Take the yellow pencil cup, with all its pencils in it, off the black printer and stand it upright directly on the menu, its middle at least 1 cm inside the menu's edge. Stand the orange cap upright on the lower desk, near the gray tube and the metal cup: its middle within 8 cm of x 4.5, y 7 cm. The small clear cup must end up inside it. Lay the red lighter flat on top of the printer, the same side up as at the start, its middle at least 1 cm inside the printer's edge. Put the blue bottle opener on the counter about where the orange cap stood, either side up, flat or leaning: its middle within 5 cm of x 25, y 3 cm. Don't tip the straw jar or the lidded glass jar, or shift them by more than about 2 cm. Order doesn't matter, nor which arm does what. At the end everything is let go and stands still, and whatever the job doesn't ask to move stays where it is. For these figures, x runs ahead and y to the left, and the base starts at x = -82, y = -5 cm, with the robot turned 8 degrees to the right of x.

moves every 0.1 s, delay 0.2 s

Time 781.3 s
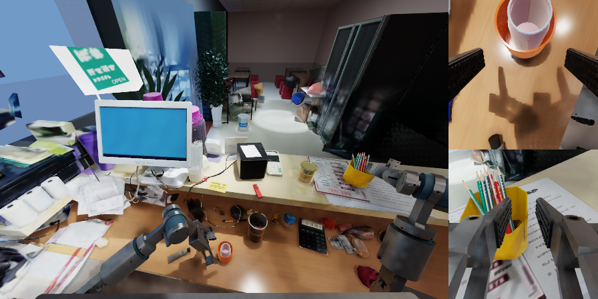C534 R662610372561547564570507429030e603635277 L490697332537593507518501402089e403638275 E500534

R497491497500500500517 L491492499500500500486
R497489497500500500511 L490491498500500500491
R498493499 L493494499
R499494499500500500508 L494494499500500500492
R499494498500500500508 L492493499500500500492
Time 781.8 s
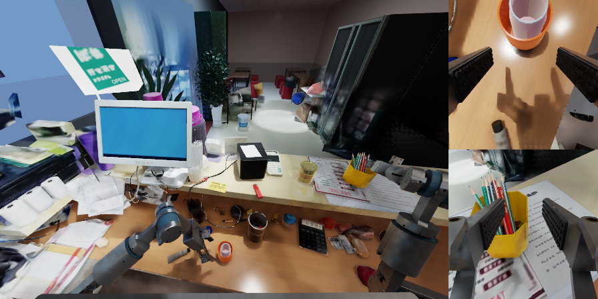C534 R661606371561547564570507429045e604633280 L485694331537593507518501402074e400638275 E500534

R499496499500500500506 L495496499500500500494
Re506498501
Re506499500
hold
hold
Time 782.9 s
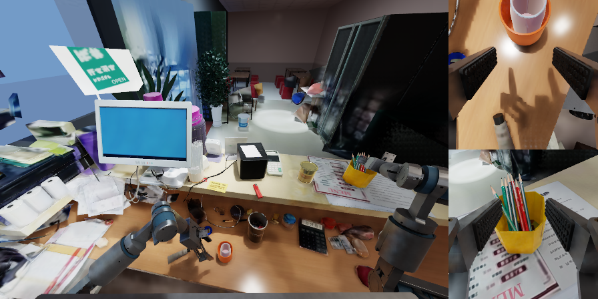C534 R648604376554547570576509435052e604631283 L483692331537593507517501402066e399638275 E500534

R344511516494467503500e485489519
R345517496492467500500e485488519
R359524477491469497500e486488518
R383529464490473495500e488488516
R412529460490478493500e489488514
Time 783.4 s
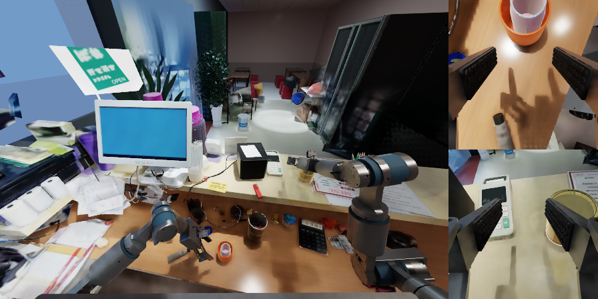C534 R572610384508557582598510484052e597626292 L483692331537593507517501402066e399638275 E500534

R440524465492484493500e492490511
R468516478495491496500e496494506
R489506492498496498500e499498502
R498501499
hold
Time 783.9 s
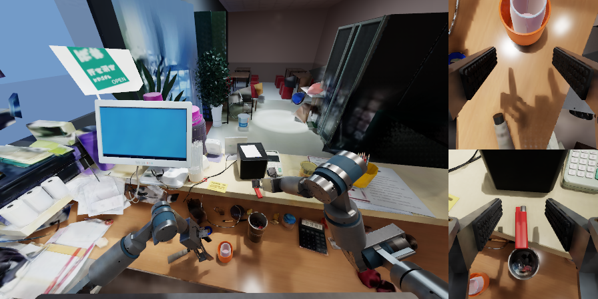C534 R537622369490568573599501514052e593622298 L483692331537593507517501402066e399638275 E500534

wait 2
L497503507e499498502
L490511524500501499500e494495508
L482518543500501497500e489491514
L476518555501500495500e487488517
L476512553501499494500e488488516
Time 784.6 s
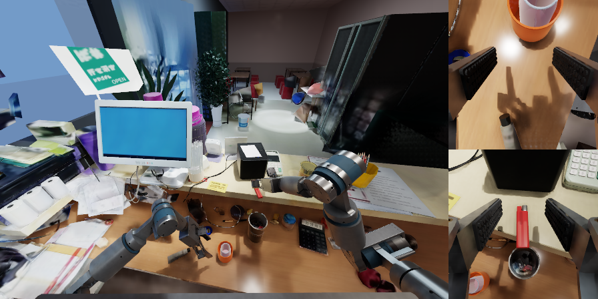C534 R537622369490568572599500514052e592621298 L479697339539592506516500401066e397637277 E500534

L483506536501498495500e492492511
L493501515e496497504
L499500503
hold
hold
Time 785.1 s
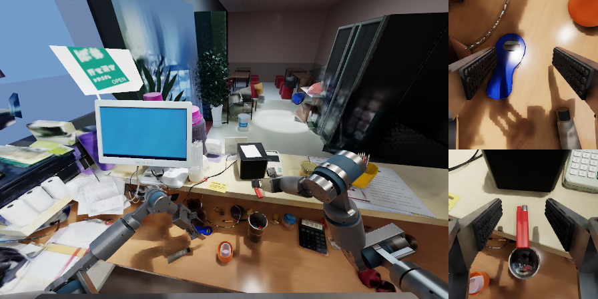C534 R537622369490568572599500514052e592622298 L472700356545589509518501402066e393633282 E500534

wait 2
R500504499 L503503503
R500508499 L506506507
R500510500500499500495 L507506508500500500506
R500510500500499500495 L507505507500500500506
R500509500500499500494 L507504506500500500505
R499508500 L506504506
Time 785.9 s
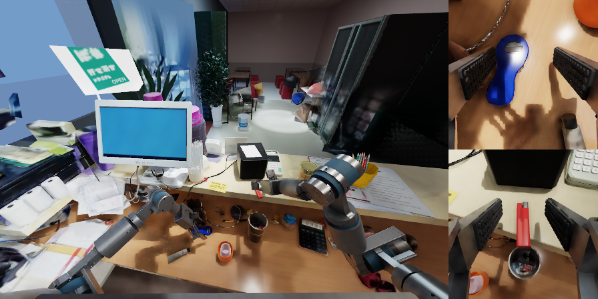C534 R537625369489568572599500515050e593623296 L474703358545589508518500402068e395632284 E500534

R500507500e501507491 L505503505
R500507500e501507492 L504504504
R500506500 L503504504
R500505500 L503504504
R500505500 L503503504
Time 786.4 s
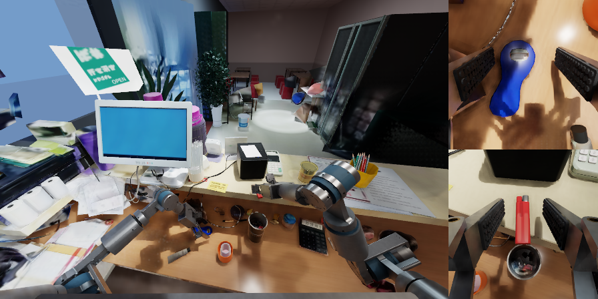C534 R537630369488568572599500516046e595627292 L476705360545589508518500402071e398631286 E500534

R500505500 L503503503
R500504500500499500500 L503503502
R500504500 L502503502
R500504499 L502502502
R500503499 L502502502
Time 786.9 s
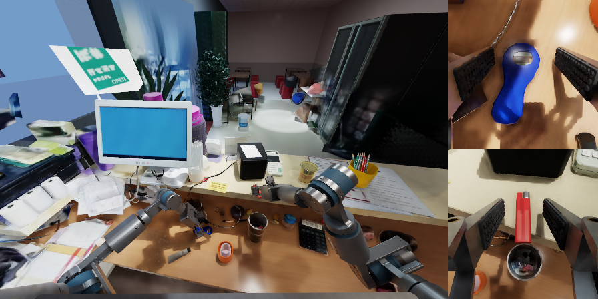C534 R537632369488568572599500516046e596628291 L478707362545589508518500402071e399631287 E500534

R500503500 L501503502
R500503501 L500504501
R500503500 L500504500
R500503500 L501504500
R500503500 L500504500
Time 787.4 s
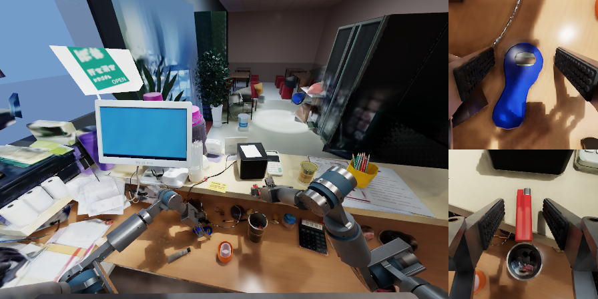C534 R537633369488568572599500517046e597629290 L478709362545589508518500402071e400631287 E500534

R500503500 L500504500
L500502500
R500501500500500500495 L500500500500501500495
R500500500500500500495 L501500500500501500495
R500500500500500500491 L500500500500500500491
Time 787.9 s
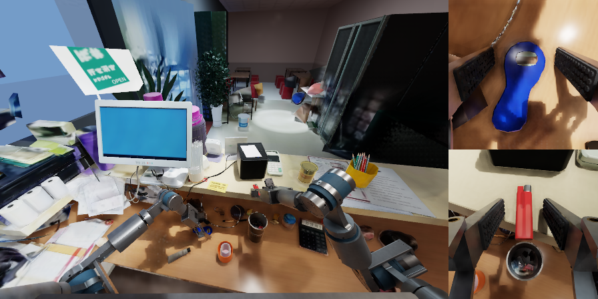C534 R536635368487568572599500517045e597629289 L478710363544589508517501402070e400631287 E500534

R500500500500500500491 L500500500500500500491
R500499500500500500491 L500500500500500500491
R500500500500500500491 L500500501500500500491
R500500500500500500491 L500500501500500500491
R500500500500500500491 L500500501501500500491
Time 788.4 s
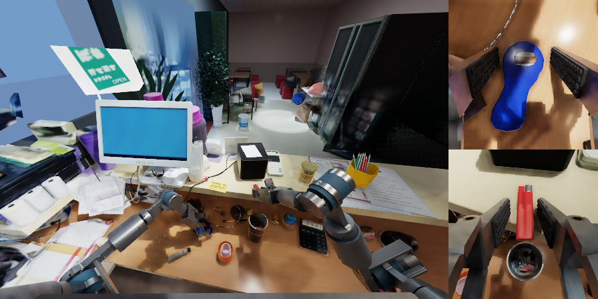C534 R536635368487568572599500517030e597629289 L478710362545589508518500402058e400631287 E500534

R500500500500500500491 L500500501501500500491
R501499500500500500491 L501501499501501500491
R500499500500500500491 L501500499500501500491
R500500500500500500495 L500500500500500500495
R500494500500500500480 L499498496500500500488
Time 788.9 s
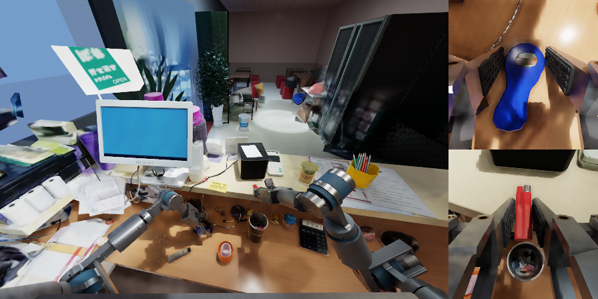C534 R536635368488568572599500517020e597629289 L479709363545589509517501402049e400631287 E500534

R500488500500500500480 L499497492500500500487
R500490500501500500481 L499498494500500500488
R500490500 L499496494
R500487499 L498494491
R500485500 L498494490
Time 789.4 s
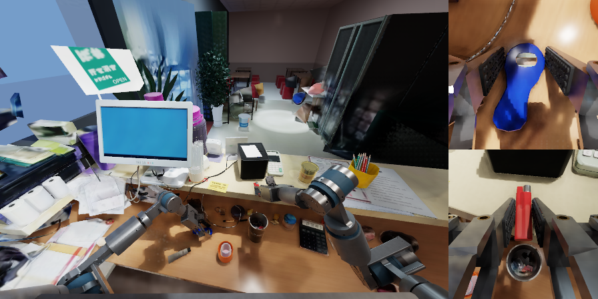C534 R537631369488568572599500516020e596627291 L478708360545589509517501402048e399632285 E500534

R500487500 L498495491
R500487500 L499494492
R499486500 L499492492
R499485500 L498491492
R500487500 L498492494
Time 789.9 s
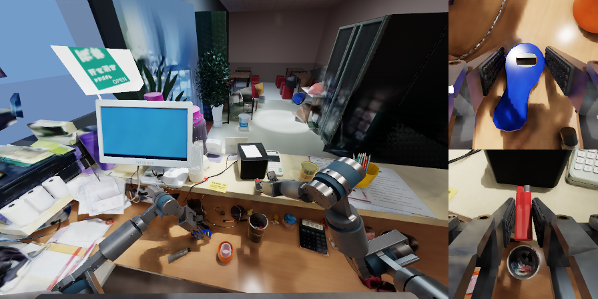C534 R537625369488568573599500516020e594624295 L477705356545589509517501402048e397634282 E500534

R500487500 L499493494
R500486499e488494504 L499492492
R500485499e486494504 L498491492
R499488500 L498492493
R499487500 L499492493
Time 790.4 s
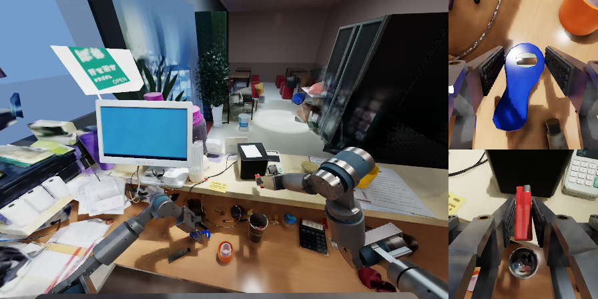C534 R537618368488568573599500517020e590620299 L477700352545589509517501402048e395635280 E500534

R500486500 L499492492
R500485500 L498492492
R500487500e486494502 L498493494
R499487499e484495501 L499492494
R498487499 L499491492
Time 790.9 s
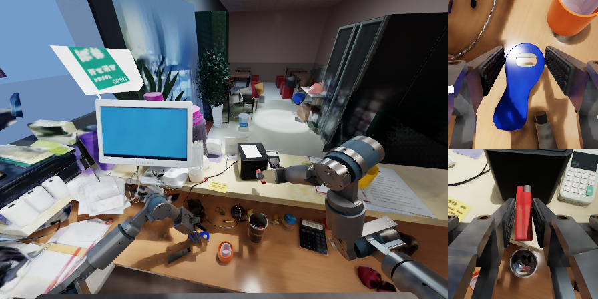C534 R537610368488567573599499517020e586615303 L476696348545589509517501402048e393636278 E500534

R499485500 L499491492
R500487500 L499493493
R500487500e487493502 L499493494
R500486500e485492502 L498493493
R499490499 L499495495
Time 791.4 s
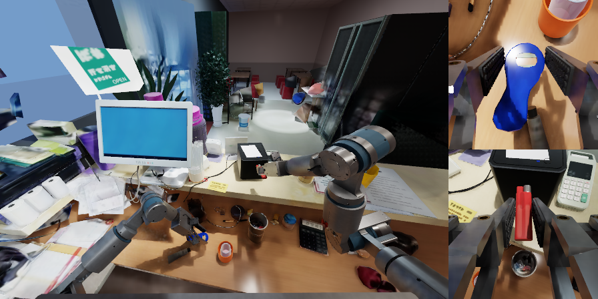C534 R537603368488568573599499517020e581611305 L475691344545589509517501402048e392636277 E500534

R500496500 L500498498
hold
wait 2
R499498508499498500490e500498501
R498494529499494499490e501494504
R498490552499489499490e503491506
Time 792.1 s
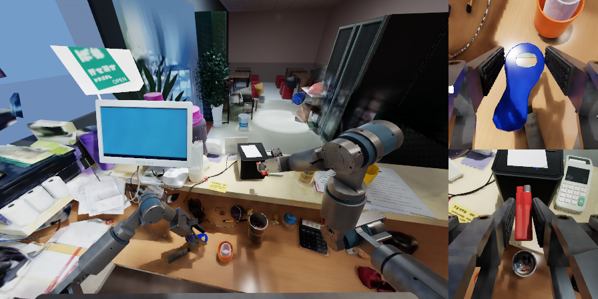C534 R537601369487568572598500518020e578609306 L475690343545589509517501402048e392636276 E500534

R500490562500487501490e504489507
R502492557500488502490e505490507
R502495537500492502490e503492505
R500497515501498502490e501497502
R500500503
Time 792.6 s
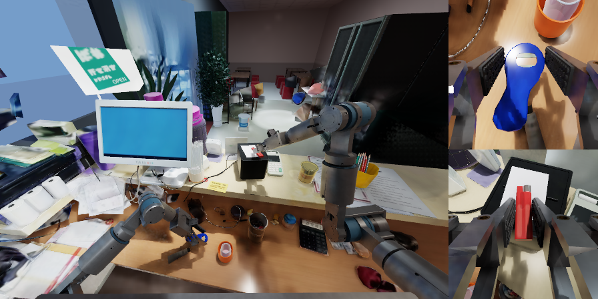C534 R537597395473569567593501537020e579605308 L475690343545589509517501402048e392636276 E500534

hold
hold
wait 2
L509486506499499499490e506496509
L530450519499496496490e522485531
L554406528499493492490e539470552
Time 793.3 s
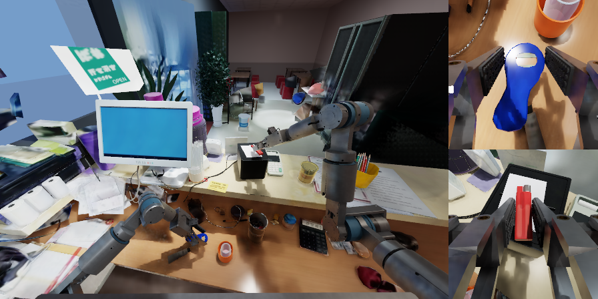C534 R536597396472568568593501537020e579605308 L475689343544589508518500402048e396633281 E500534

L565377523498494491490e550454562
L562371510499497493490e553443560
L549389497501499496490e546445546
L530429492e530462526
L512472495e512484510
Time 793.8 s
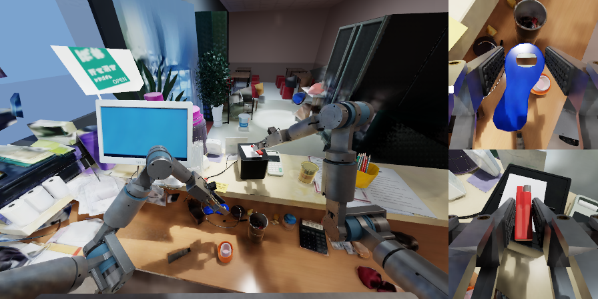C534 R537597396472568568593501537020e579605308 L504632351555583511528494404048e413617302 E500534

L502495499
hold
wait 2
L502501505499498500490e499498502
L506503517498493502490e500489507
L509507532498488504490e501478514
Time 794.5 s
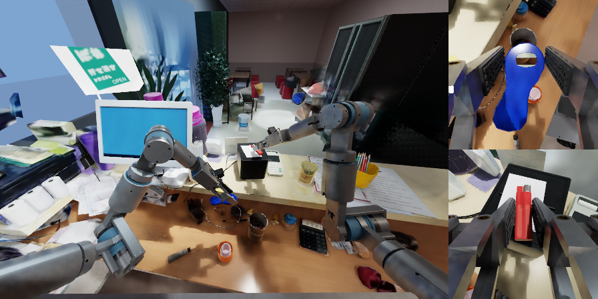C534 R536597396472568568593501537020e579605308 L508626350555583511528494404048e420606309 E500534

L509508546498483506490e501468519
L504508557499479507490e502460520
L497505563501478507490e502459518
L490503561503479506490e502462515
L487499552504483504490e501470510
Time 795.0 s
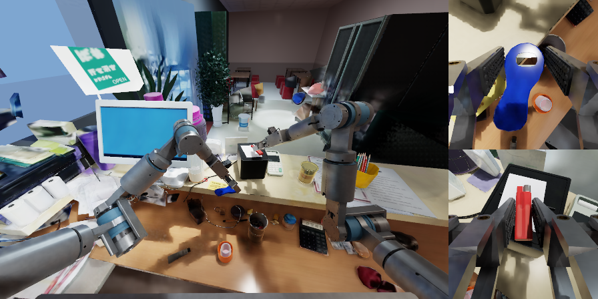C534 R536597396472568568593501537020e579605308 L511630371542588521555494417048e420595315 E500534

L490497533503490502490e500481506
L496498513501496501490e500492502
L500499502
hold
hold
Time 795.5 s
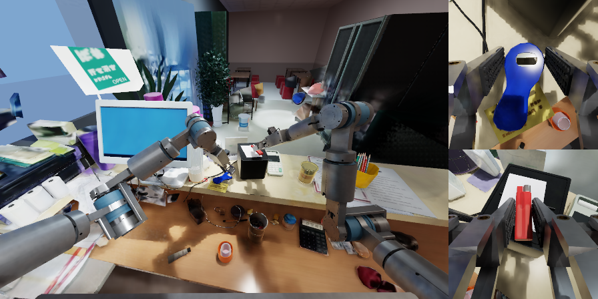C534 R536597396472568568593501537020e579605308 L506630389532589533572500430048e421583319 E500534

hold
R500502500 L500502500
R500505500 L500504500
R500505500 L500504500
R500505500 L500503501
R500505500e493504496 L500504500
R500505500e492504495 L500504500
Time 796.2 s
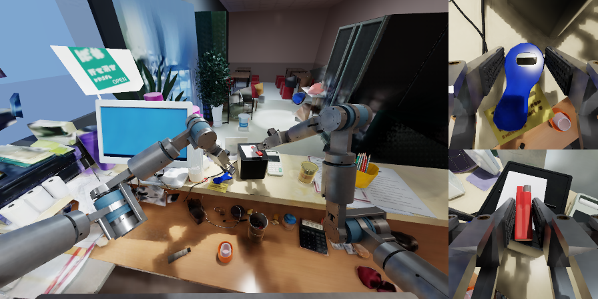C534 R536599396472568568593501537020e579607307 L507631389532589533571500430048e421584319 E500534

R499505499 L500504500
R499504499 L500503500
R500504500 L500503500
R500504500 L500503500
R500504500 L500503500
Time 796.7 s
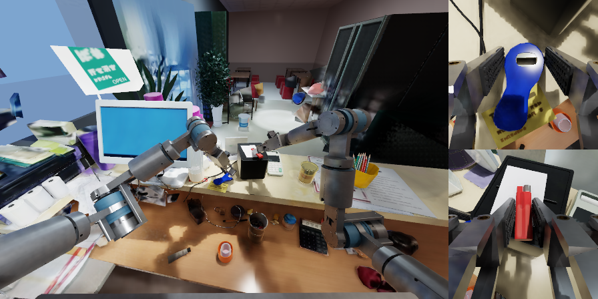C534 R537601396472568568593501537020e578609306 L507633389532589533571500430048e420585319 E500534

R500503500 L500503500
R500503500 L500503500
R500504500 L500502500
R500504500 L500503500
R500504500e495502497 L500503500
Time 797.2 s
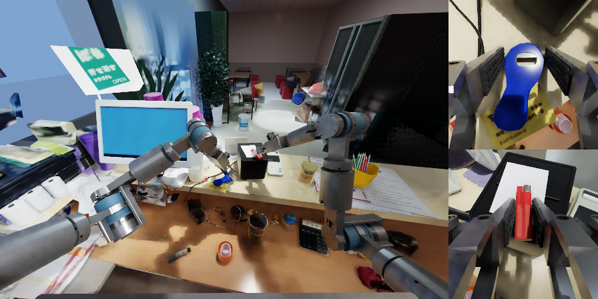C534 R537603396472568568593501537020e578610305 L507634389532589533572500430048e420585319 E500534

R500502500e494501497
R499501500499500500522 L500500500500500500516
R500500500500499500522 L500500500500500500516
R500500500500499500519 L500500500500500500513
R500501500500500500505
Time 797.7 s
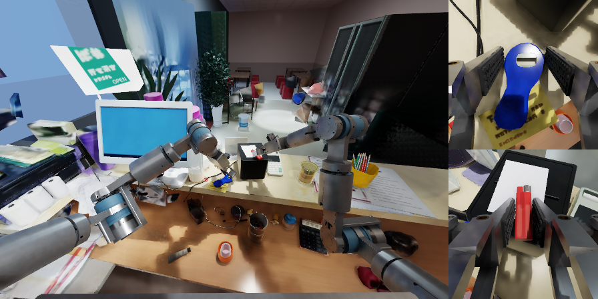C534 R537604396472568568593501537029e577611304 L507635389532589533572500430055e420586319 E500534

hold
hold
R501495497 L498496498
R502491494 L496492496
R503489493500500500510 L495490493500500500505
R504489492500500500510 L495491491500500500505
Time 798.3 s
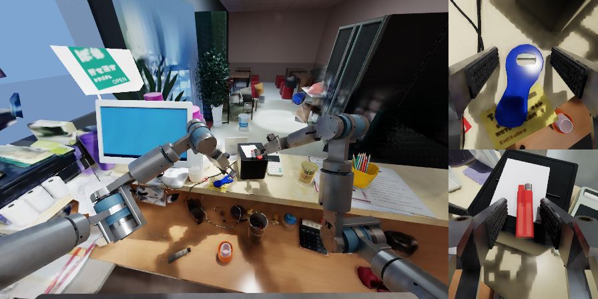C534 R537603395472568568593501538040e577611304 L506634388532589533571500430062e420586319 E500534

R504489492500500500507 L495491491
R502492495 L496494494
R502492495500500500517 L496495493500500500507
R503491492500500500517 L496494490500500500507
R504489491500500500512 L495493489500500500505
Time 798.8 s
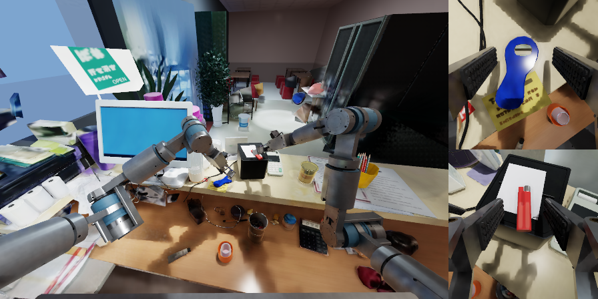C534 R539598391472568568593500538054e577607306 L504629384532589533571501430067e417586319 E500534

R503493494 L496495493
R502493495500501500510 L497496494
R503492493500501500510 L496495492
R502494496500500500507 L497496494
R500498499 L499499498
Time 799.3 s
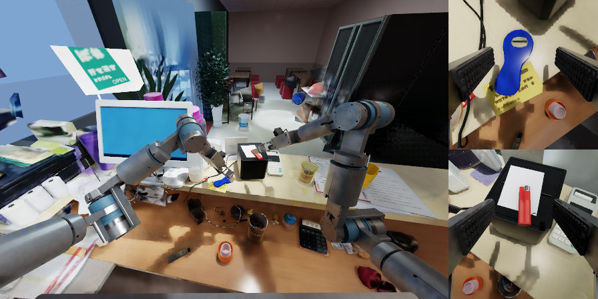C534 R540594388472568568593500537070e577605308 L502626380532589533572501430071e415587319 E500534

hold
hold
hold
hold
hold
